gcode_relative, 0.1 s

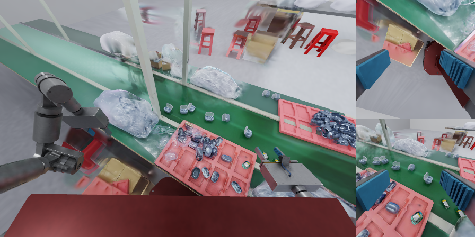R 263 -389 262, 93 0 -37, 0 -100 2, 74. L 343 388 266, -2 0 -100, 1 -100 0, 74. Base. Camera 59 1 787, 58 1 -81, 1 -100 -1

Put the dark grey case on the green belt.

G4 P0
